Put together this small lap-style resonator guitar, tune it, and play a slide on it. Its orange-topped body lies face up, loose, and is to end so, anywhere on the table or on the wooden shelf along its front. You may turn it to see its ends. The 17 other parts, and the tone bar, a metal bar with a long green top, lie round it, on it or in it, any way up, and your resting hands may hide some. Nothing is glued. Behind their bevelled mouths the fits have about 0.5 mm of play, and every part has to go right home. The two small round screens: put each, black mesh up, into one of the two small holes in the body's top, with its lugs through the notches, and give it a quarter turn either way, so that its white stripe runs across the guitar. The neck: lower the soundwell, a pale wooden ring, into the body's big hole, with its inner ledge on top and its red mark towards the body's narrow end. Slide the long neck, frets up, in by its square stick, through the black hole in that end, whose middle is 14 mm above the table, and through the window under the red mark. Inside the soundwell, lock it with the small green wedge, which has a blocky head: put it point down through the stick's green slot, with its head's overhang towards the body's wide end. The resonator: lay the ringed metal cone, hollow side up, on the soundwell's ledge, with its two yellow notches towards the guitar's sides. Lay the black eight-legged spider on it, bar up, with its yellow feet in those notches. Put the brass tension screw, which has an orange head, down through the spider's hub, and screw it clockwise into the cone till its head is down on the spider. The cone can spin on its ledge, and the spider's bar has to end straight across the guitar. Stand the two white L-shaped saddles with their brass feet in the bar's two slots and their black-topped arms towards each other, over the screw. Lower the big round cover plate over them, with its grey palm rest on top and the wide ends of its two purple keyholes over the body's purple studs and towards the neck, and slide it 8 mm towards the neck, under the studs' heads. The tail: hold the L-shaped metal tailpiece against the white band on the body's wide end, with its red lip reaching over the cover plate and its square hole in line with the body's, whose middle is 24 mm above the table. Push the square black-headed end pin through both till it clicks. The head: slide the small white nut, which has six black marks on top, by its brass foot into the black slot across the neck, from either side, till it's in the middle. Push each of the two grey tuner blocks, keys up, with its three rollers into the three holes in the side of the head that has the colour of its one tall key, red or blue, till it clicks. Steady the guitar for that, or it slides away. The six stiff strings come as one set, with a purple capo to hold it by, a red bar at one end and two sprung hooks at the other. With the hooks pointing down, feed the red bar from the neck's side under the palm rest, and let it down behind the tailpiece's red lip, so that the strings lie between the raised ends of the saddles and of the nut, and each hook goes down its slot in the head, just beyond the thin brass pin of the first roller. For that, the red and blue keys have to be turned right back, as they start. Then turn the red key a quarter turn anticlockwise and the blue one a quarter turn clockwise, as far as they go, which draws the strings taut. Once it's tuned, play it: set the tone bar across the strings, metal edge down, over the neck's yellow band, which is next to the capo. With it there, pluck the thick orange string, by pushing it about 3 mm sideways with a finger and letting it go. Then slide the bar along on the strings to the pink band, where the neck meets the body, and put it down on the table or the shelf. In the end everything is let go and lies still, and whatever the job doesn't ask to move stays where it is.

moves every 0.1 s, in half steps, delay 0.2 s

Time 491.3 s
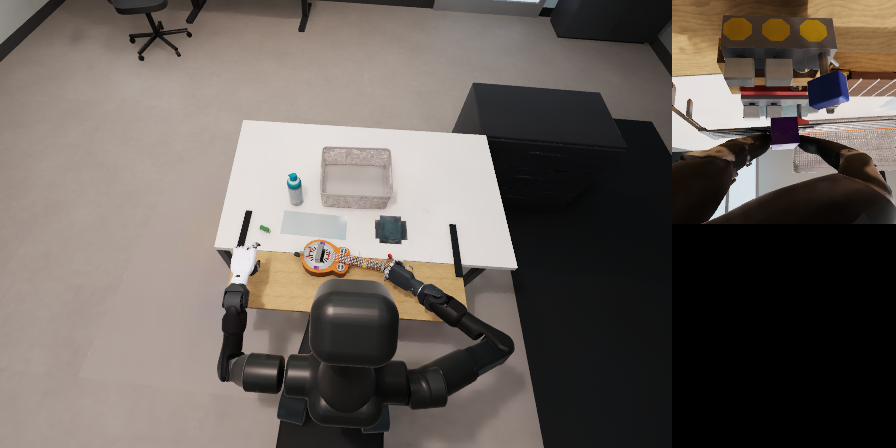C559 R569796379505563577401495510018e632759297 L439777380545575548508443582054e424798287

R483500507
R488498505e495496512
R494496504e499494510
R498494506
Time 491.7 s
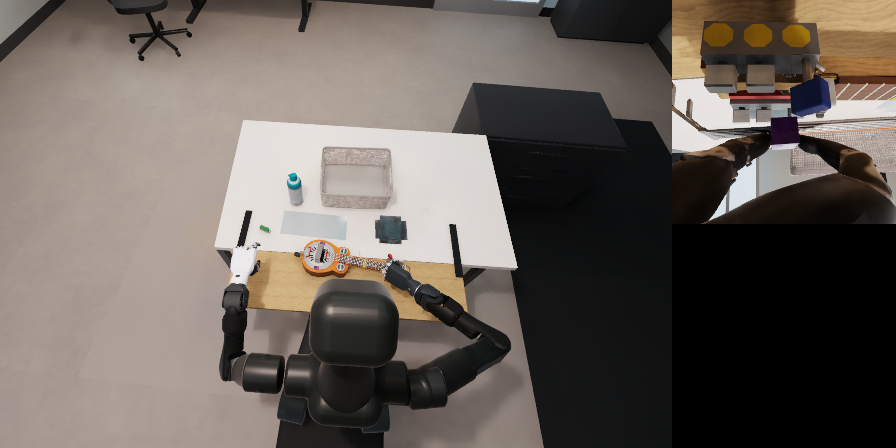C559 R566797379505563577401496510018e631760299 L439777380545575548508443582054e425799288

R498494506
R498494506
R500494506
R500496504
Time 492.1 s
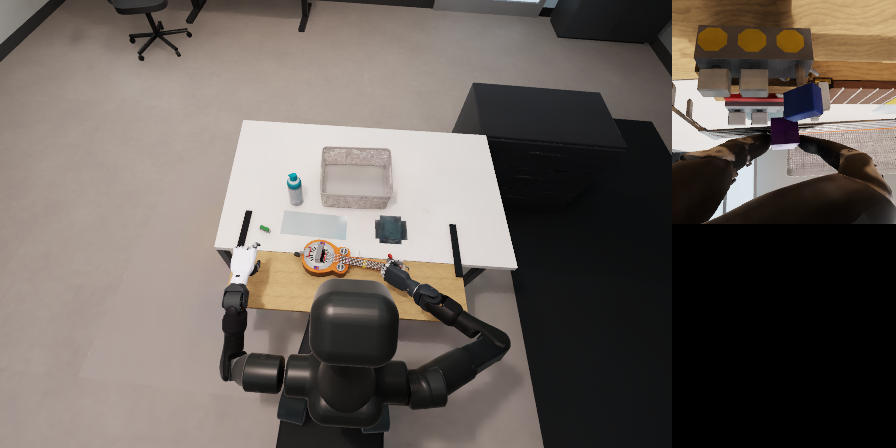C559 R566797379505563577401496510018e631760299 L439777380545575548509443582054e426799288

hold
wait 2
R498498502502500498490
R496496502
R496496502502502498490
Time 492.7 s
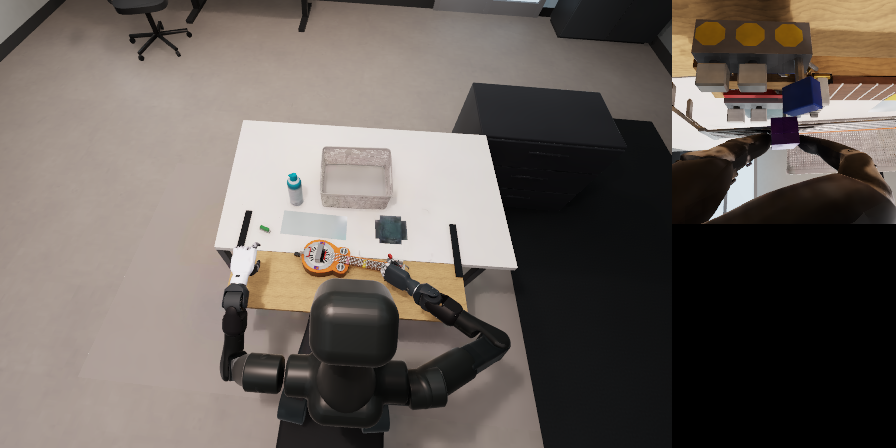C559 R566797380505563578401496510018e631760300 L439777380545576548509443582054e426799288

R494498502
R490496501502500496490
R490496503
R492498501
